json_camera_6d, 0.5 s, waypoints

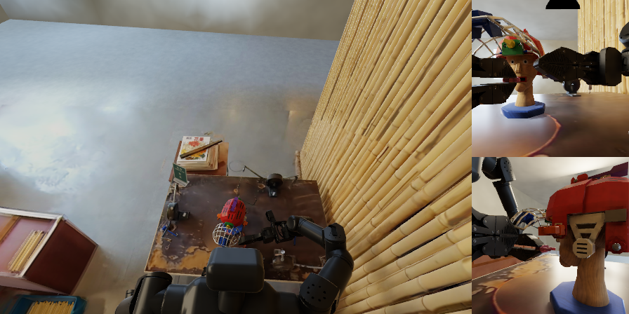R 21 430 1143, -97 16 -18, -3 66 75, 0. L -42 424 1182, 27 -72 64, -2 66 75, 8. Camera 1261, 2 -66 -75
{"right": {"position": [0.021, 0.430, 1.143], "rotation": [-0.237, -0.734, 0.636, -0.030, 0.660, 0.751], "gripper": 0.000}, "left": {"position": [-0.042, 0.424, 1.182], "rotation": [0.962, 0.220, -0.159, -0.025, 0.656, 0.755], "gripper": 0.008}}

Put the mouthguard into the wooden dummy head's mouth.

{"right": {"position": [0.022, 0.430, 1.143], "rotation": [-0.236, -0.734, 0.636, -0.030, 0.660, 0.751], "gripper": 0.000}, "left": {"position": [-0.038, 0.415, 1.190], "rotation": [0.962, 0.221, -0.159, -0.025, 0.654, 0.756], "gripper": 0.000}}
